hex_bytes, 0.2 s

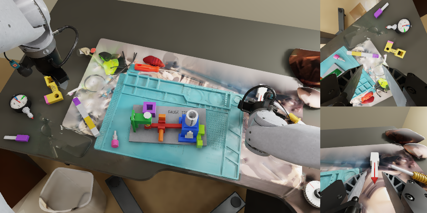R 341 753 423, 32 63 71, 92 -2 -40, 36. L -291 621 423, 0 100 -1, -68 1 74, 46. Camera 790, 0 88 48, 100 0 0

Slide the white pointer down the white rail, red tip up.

7F98028318008008008FF80080080080080080070D
